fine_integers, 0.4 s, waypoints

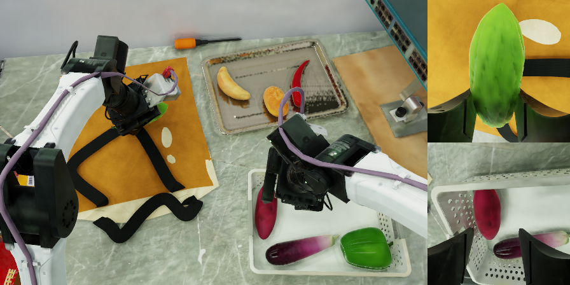R 258 -113 81, 30 9 -95, -24 -96 -17, 60. L 486 201 50, 24 -26 -94, -92 -36 -14, 41. Camera 21 38 804, 46 -3 -89, -8 -100 -1
25817,-11331,8087,-29501,3975,-4331,6012,48578,20122,4965,24698,-17333,5396,4144

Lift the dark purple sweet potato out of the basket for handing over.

26776,-10398,4952,-29162,4109,-4846,5960,48893,20204,4013,24541,-17397,6029,0
